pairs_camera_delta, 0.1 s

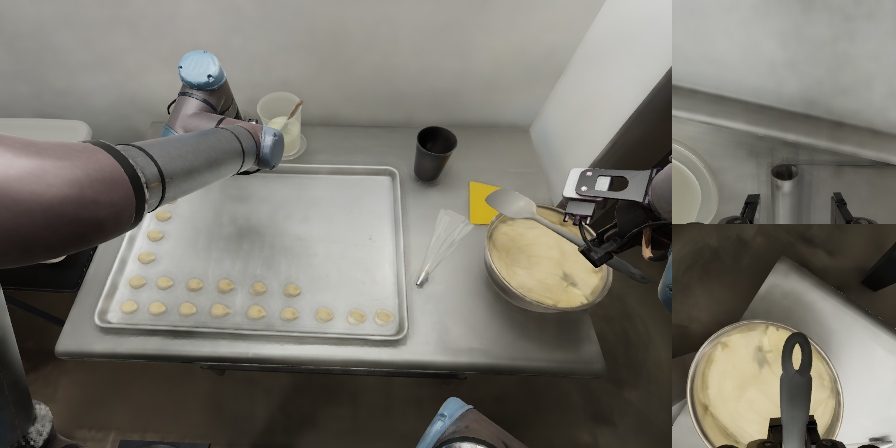R 373 34 517, 11 34 93, -83 54 -10, 17. L -262 -212 944, -6 21 98, -98 15 -9, 50. Camera 752, -1 -53 -85

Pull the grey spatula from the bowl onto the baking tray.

R: position x=-8 y=-3 z=+2 rotation rx=+0.4 ry=-0.1 rz=-0.1 grip=-17 | L: position x=+0 y=+0 z=+0 grip=+1
